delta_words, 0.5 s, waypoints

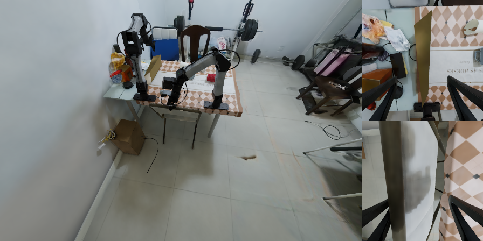R -69 654 621, -28 96 -7, 15 11 98, 98. L -291 485 1140, 4 96 27, 99 0 -16, 97. Camera 737, 0 81 59, 100 0 0

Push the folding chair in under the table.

R right 18 down 4 away 64 tipaway 7 tipright 3 L open 1
